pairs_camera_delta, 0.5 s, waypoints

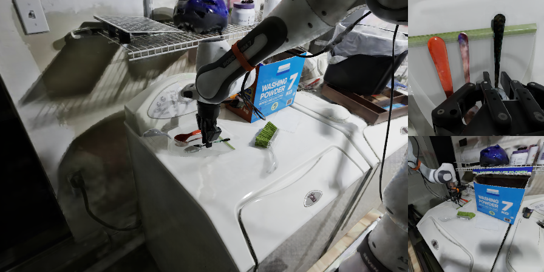R 12 21 875, -2 82 57, 48 51 -72, 21. Camera 539, 3 -82 -57

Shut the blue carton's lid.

position x=+36 y=-144 z=-53 rotation rx=-0.3 ry=+13.4 rz=+9.6 grip=-1
